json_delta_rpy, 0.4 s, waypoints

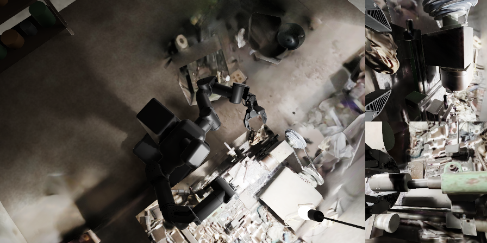R 412 8 262, 32 20 -93, -94 16 -29, 40. L 272 436 239, 75 -32 -58, -40 -92 -1, 108. Camera 129 -157 1828, -16 18 -97, 74 68 0

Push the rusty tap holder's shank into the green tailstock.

{"right": {"position": {"x": 0.8, "y": -20.5, "z": -2.7}, "rotation": {"roll": -0.7, "pitch": 0.1, "yaw": -1.0}, "grip": 0.00}}
